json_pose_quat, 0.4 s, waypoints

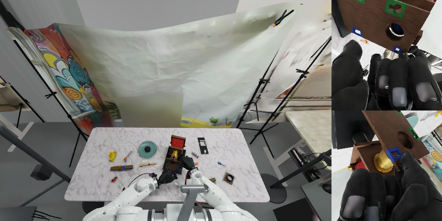R 419 -38 215, 27 93 -26, -96 28 0, 4, tips 29 -147 200, 33 -142 181, 12 -122 113, 25 -126 115, 25 -115 98. L 348 18 157, 54 -26 -80, 26 -86 45, 30, tips -16 147 191, -5 177 195, -9 130 109, -4 127 98, 8 126 85. Camera -88 66 1320, 69 -1 -73, -1 -100 1
{"right": {"position": [0.419, -0.038, 0.215], "rotation": [0.485, -0.477, 0.635, 0.366], "gripper": 0.004, "thumb": [0.029, -0.147, 0.200], "index": [0.033, -0.142, 0.181], "middle": [0.012, -0.122, 0.113], "ring": [0.025, -0.126, 0.115], "little": [0.025, -0.115, 0.098]}, "left": {"position": [0.348, 0.018, 0.157], "rotation": [0.190, 0.930, 0.191, 0.250], "gripper": 0.030, "thumb": [-0.016, 0.147, 0.191], "index": [-0.005, 0.177, 0.195], "middle": [-0.009, 0.130, 0.109], "ring": [-0.004, 0.127, 0.098], "little": [0.008, 0.126, 0.085]}}

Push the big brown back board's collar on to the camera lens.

{"right": {"position": [0.429, -0.041, 0.215], "rotation": [0.485, -0.477, 0.636, 0.365], "gripper": 0.000, "index": [0.033, -0.142, 0.182]}, "left": {"rotation": [0.190, 0.930, 0.190, 0.250], "thumb": [-0.016, 0.146, 0.192]}}
